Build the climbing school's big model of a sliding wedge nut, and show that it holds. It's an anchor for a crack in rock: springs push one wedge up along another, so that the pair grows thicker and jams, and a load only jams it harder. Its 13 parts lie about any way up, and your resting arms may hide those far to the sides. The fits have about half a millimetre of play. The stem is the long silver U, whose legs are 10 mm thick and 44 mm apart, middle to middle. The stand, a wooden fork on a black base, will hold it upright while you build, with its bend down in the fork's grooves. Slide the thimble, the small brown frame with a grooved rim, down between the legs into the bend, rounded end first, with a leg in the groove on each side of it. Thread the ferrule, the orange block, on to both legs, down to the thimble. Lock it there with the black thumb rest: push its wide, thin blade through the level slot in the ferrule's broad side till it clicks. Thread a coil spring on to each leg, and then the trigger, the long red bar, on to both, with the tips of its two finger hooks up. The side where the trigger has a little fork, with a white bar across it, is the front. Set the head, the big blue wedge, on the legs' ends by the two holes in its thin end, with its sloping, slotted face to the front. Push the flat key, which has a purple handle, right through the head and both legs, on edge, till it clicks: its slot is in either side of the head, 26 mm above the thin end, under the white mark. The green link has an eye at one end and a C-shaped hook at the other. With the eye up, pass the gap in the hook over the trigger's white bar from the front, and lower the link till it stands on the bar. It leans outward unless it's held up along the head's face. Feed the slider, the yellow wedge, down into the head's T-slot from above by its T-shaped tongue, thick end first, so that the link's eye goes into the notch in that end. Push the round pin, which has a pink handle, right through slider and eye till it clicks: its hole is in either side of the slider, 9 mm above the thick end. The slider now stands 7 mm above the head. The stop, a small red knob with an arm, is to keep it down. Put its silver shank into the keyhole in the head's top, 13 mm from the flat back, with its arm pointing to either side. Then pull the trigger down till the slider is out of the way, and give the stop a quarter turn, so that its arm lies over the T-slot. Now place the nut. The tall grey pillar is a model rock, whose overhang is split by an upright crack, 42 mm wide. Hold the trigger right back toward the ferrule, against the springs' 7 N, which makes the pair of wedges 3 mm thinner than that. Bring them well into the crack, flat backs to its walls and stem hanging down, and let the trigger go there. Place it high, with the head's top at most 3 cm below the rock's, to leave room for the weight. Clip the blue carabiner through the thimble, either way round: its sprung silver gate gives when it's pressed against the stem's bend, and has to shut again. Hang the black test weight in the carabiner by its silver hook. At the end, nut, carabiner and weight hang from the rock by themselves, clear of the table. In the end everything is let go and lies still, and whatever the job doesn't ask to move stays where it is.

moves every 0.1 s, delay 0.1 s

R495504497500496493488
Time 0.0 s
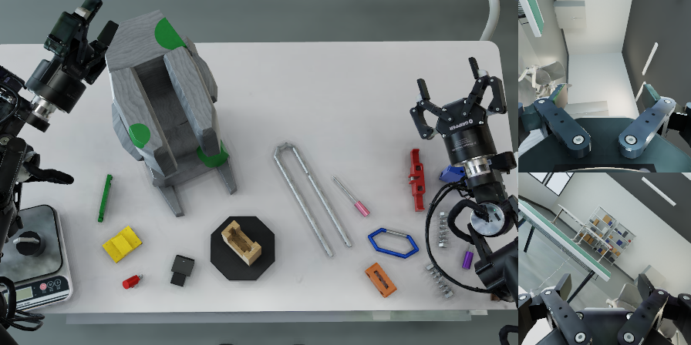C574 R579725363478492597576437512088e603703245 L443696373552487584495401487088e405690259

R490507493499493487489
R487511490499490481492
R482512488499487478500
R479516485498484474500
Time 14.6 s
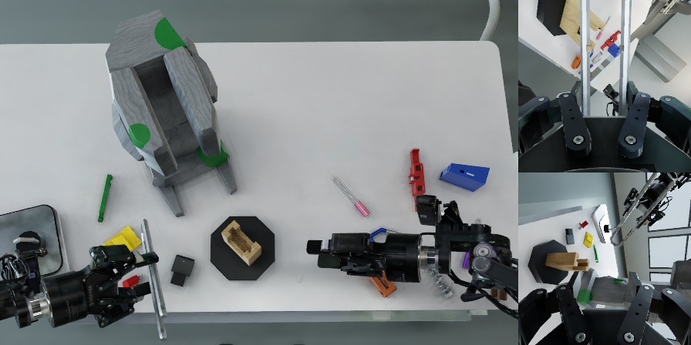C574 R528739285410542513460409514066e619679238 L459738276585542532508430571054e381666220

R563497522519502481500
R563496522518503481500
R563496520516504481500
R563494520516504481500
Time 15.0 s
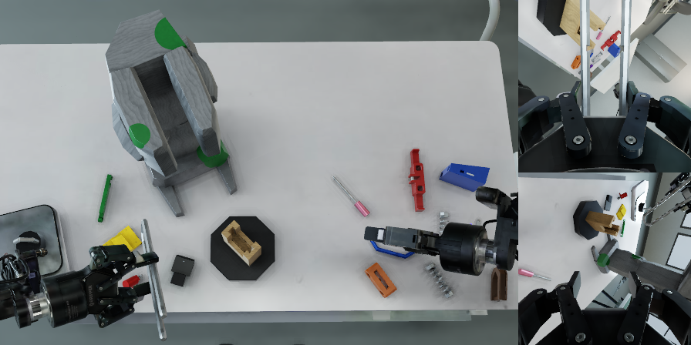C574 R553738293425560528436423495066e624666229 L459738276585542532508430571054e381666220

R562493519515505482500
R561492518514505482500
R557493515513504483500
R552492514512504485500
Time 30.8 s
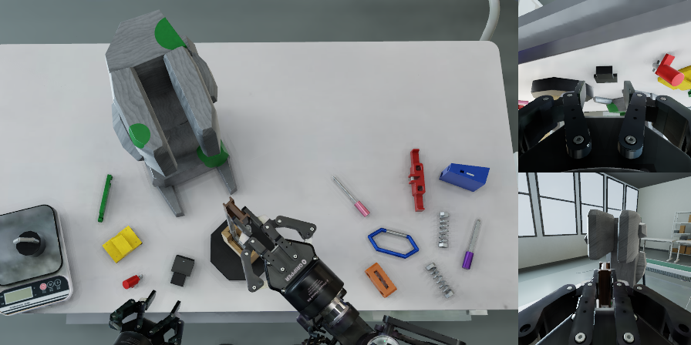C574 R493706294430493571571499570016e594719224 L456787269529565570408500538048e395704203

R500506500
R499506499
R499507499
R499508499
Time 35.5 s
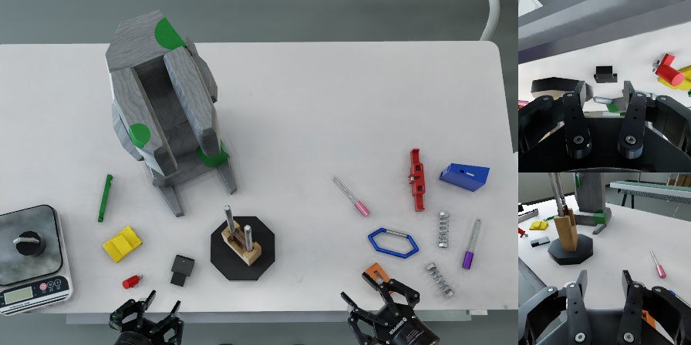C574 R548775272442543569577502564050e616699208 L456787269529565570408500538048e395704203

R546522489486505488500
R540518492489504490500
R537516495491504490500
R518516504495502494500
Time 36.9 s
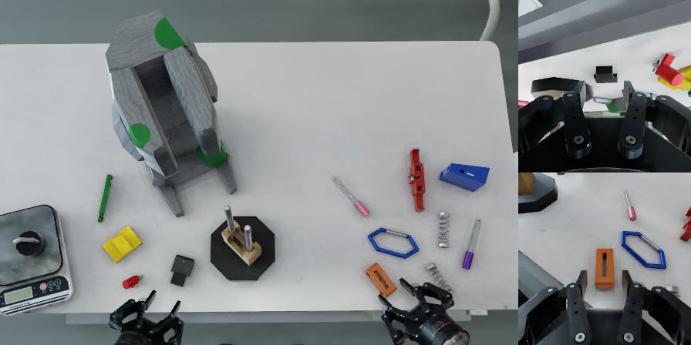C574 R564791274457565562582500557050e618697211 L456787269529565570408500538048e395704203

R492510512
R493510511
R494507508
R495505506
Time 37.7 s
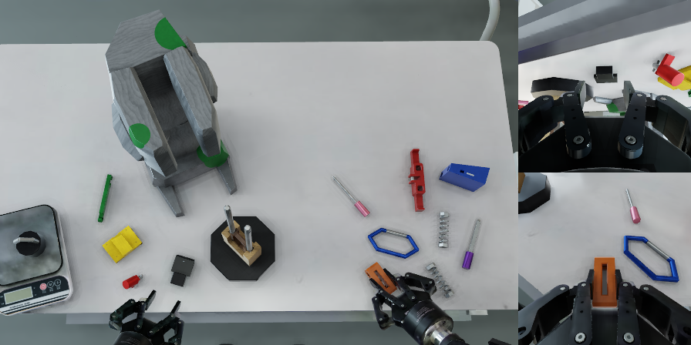C574 R560795280457565563582499557029e614703214 L456787269529565570408500538048e395704203

R500501500500500500472
R501501500500500500472
hold
hold
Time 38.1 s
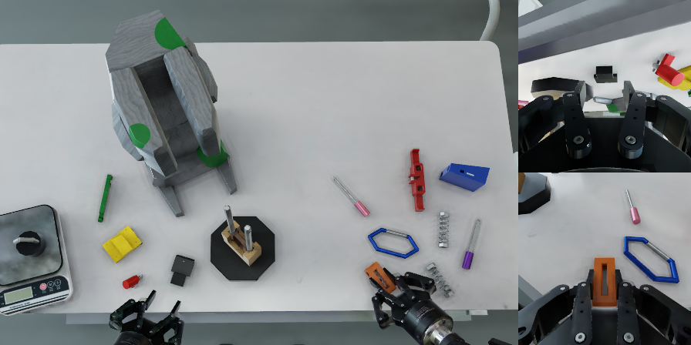C574 R560795280457564563582500557029e615702214 L456787269529565570408500538048e395704203

hold
R501488499
R501475500
R500472503504493494490
R501477505507486488490
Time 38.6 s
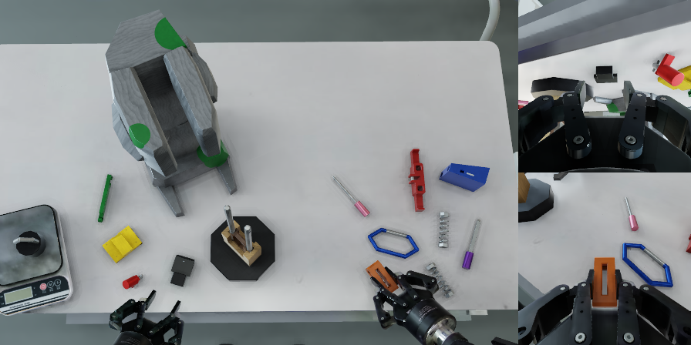C574 R560788280457565563580496560029e617698214 L456787269529565570408500538048e395704203

R500483508510480484490
R499486509511477482490
R499489508512476481490
R499489506513475480490
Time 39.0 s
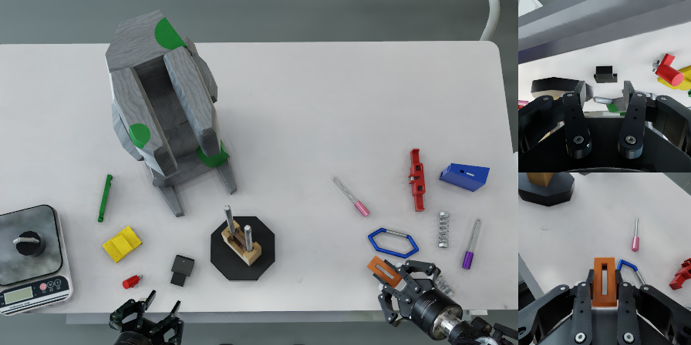C574 R559782283454567558553468579029e620692218 L456787269529565570408500538048e395704203

R499490504513475480490
R499490504513475481490
R500491504513476481490
R501492503513476480490
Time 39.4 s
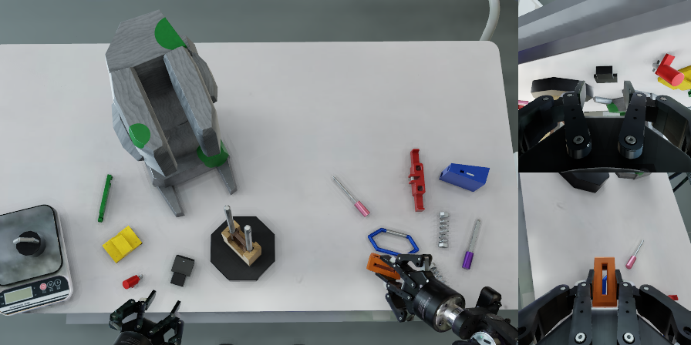C574 R559779284454570554510443582029e621687223 L456787269529565570408500538048e395704203

R500492501513475480490
R500492501513476481490
R500492500513476481490
R500493499513475481490
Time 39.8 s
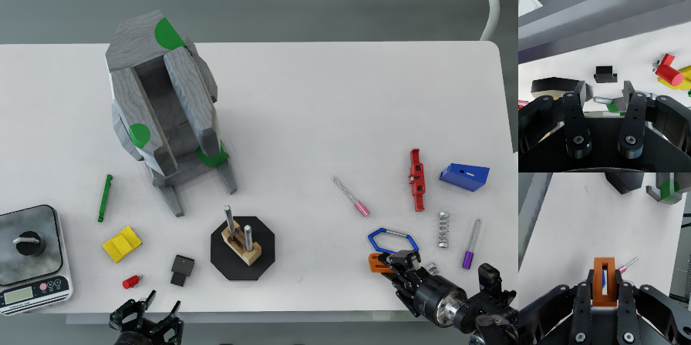C574 R559776284456574551464433565029e622683226 L456787269529565570408500538048e395704203

R500494498514475481490
R500494497514476481490
R499495495513476481490
R499496495513476481490
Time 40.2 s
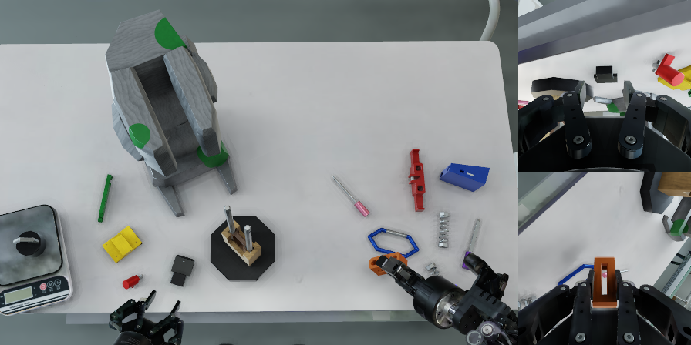C574 R559774283459576551427440532029e622680229 L456787269529565570408500538048e395704203

R500498495513476481490
R500499494513476482490
R500500494513476482490
R501502494514476481490
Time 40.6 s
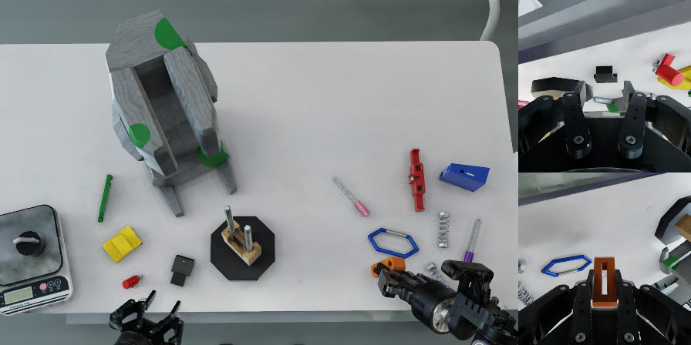C574 R560774281463577552408461492029e622679232 L456787269529565570408500538048e395704203

R500505494513478482490
R501507494511480484490
R501510496510483486490
R503513497509485486490
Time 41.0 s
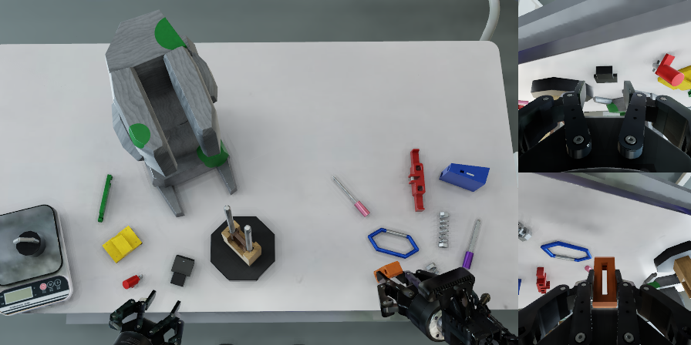C574 R560776280466576555409489460029e621681234 L456787269529565570408500538048e395704203

R502521496506489490490
R501527496503493494490
R501527497501497497490
R499523497
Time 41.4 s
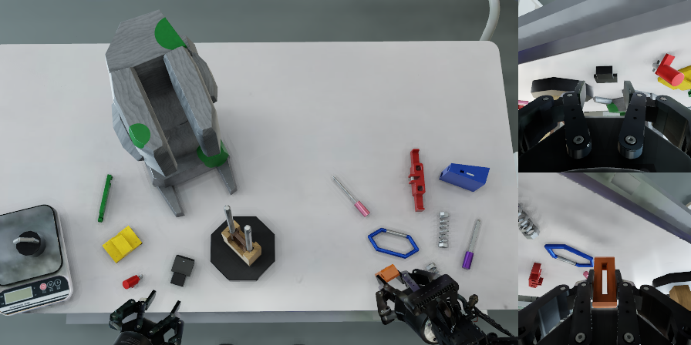C574 R561785279469576557413501450029e618686236 L456787269529565570408500538048e395704203

R499513497
R499504497
R499500498
R499500498
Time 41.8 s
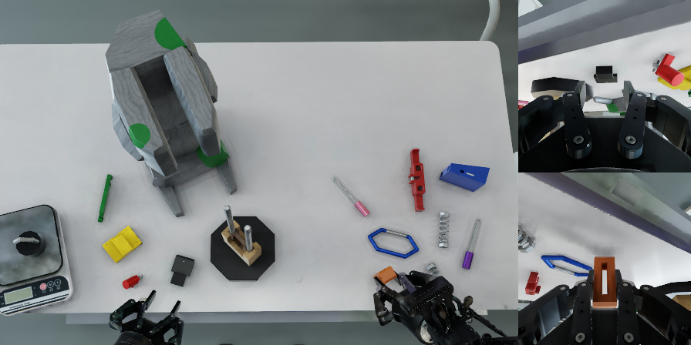C574 R561788279468576556413501450029e617689236 L456787269529565570408500538048e395704203

R499500498
R499501498
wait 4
R500501500
R500503499
R500504499
R500504499
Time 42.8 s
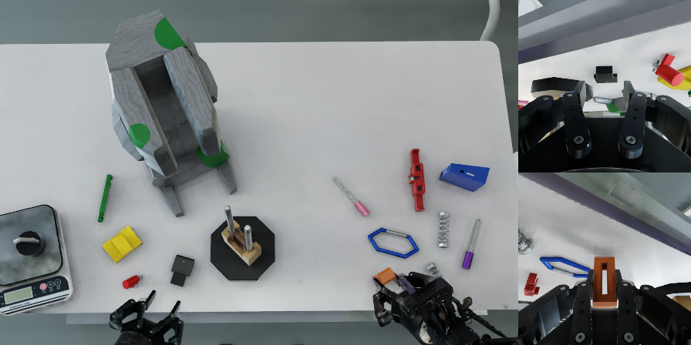C574 R561790278468576556413501450029e617690236 L456787269529565570408500538048e395704203

R500504500500500501490
R500504499
R500504499
R500504499
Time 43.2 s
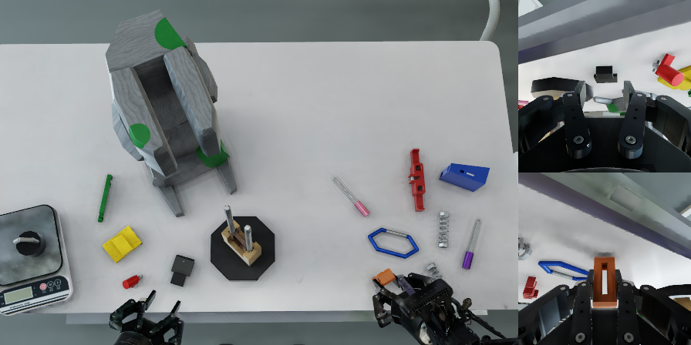C574 R561791278468576556413500450029e616691236 L456787269529565570408500538048e395704203

R500503500
hold
R500500500
hold
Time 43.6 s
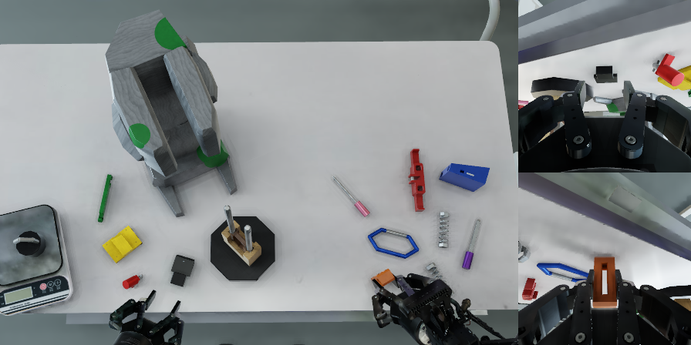C574 R561791278467576556413500450029e616691236 L456787269529565570408500538048e395704203

hold
hold
R500500500500500500516
R500500500500500500516
R500500500500500500514
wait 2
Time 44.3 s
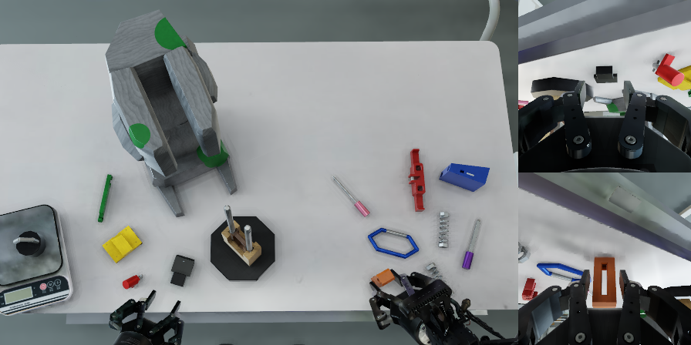C574 R561792278468576556414500450043e617691235 L456787269529565570408500538048e395704203

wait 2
R504490493
R508481487
R514472480498501500500
R515467477496502501500
